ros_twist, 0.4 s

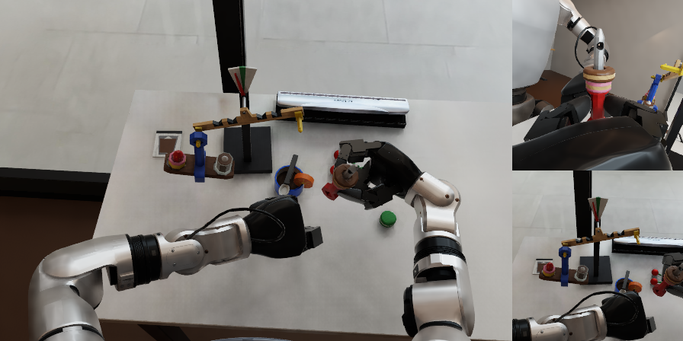R 312 -118 131, -42 91 6, 89 39 23, 14, tips -12 68 124, -12 90 121, -48 37 56. L 274 -35 31, 26 -1 -97, -1 -100 1, 54, tips 27 53 123, 29 117 129, 51 42 48. Camera 0 -6 709, 50 1 -86, 1 -100 -1

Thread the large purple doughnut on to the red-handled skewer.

right_twist: {linear: {x: 0.000, y: 0.000, z: 0.000}, angular: {x: 0.00, y: 0.00, z: 0.00}}
right_gripper: {position: 0.000}
right_thumb: {thumb_x: 0.000, thumb_y: 0.000, thumb_z: 0.000}
right_index: {index_x: 0.000, index_y: 0.000, index_z: 0.000}
right_middle: {middle_x: 0.000, middle_y: 0.000, middle_z: 0.000}
left_twist: {linear: {x: 0.002, y: -0.001, z: -0.028}, angular: {x: 0.00, y: 0.00, z: 0.00}}
left_gripper: {position: 0.061}
left_thumb: {thumb_x: 0.000, thumb_y: 0.000, thumb_z: 0.000}
left_index: {index_x: 0.000, index_y: 0.000, index_z: 0.000}
left_middle: {middle_x: 0.000, middle_y: 0.000, middle_z: 0.000}
